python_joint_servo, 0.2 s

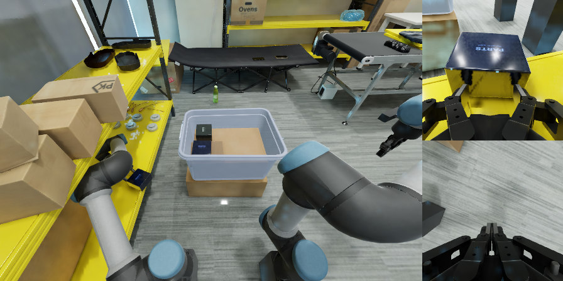R joints -242 -94 87 -82 -90 -87, 334 -589 703, 0 0 -100, 43 -90 0, 1. L joints -144 -21 43 -57 -115 -202, 493 643 262, -36 -78 -51, -92 38 8, 60. Camera -120 77 1240, 69 3 -72, 2 -100 -2
right.servo_j([-4.223, -1.646, 1.514, -1.438, -1.568, -1.522])
right.gripper.move(0.001)
left.servo_j([-2.516, -0.359, 0.758, -0.995, -2.003, -3.518])
left.gripper.move(0.060)

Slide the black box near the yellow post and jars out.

right.gripper.move(0.000)
left.servo_j([-2.530, -0.346, 0.716, -0.982, -1.985, -3.558])
left.gripper.move(0.085)
